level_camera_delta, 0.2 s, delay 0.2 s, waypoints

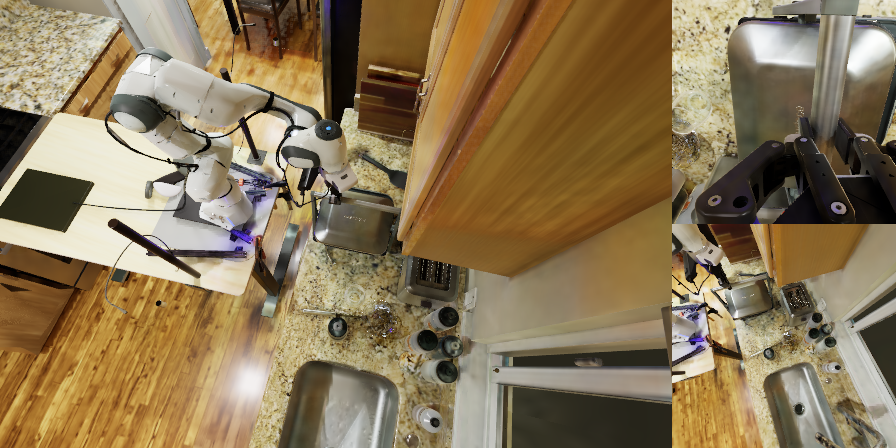R 8 1011 534, 8 100 -5, 20 3 98, 21. Camera 1355, 0 92 40, 100 0 0

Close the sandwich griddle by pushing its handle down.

R504517532499503501479
